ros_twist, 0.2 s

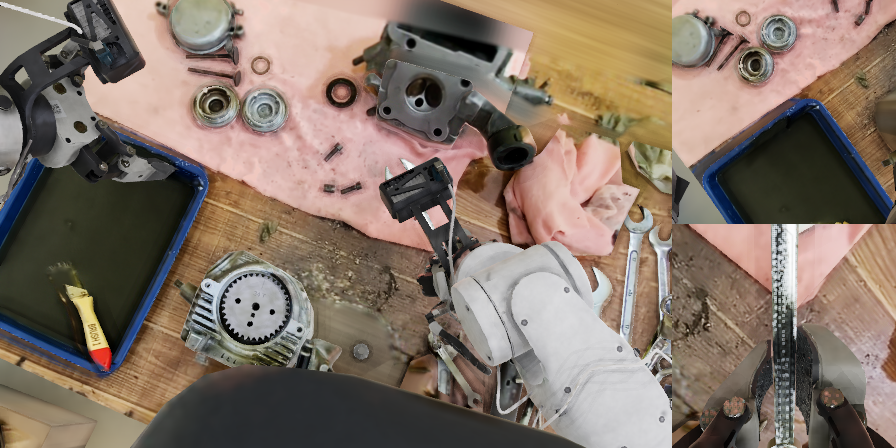R 362 -66 49, 25 23 -94, 67 -74 0, 12. L 391 257 233, 48 -48 -73, -70 -71 0, 120. Camera 184 11 1044, 18 5 -98, 26 -97 0

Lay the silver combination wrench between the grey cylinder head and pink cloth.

right_twist: {linear: {x: -0.019, y: 0.105, z: 0.007}, angular: {x: 0.01, y: 0.01, z: 0.66}}
right_gripper: {position: 0.000}
left_twist: {linear: {x: 0.000, y: 0.000, z: 0.000}, angular: {x: 0.00, y: 0.00, z: 0.00}}
left_gripper: {position: 0.120}
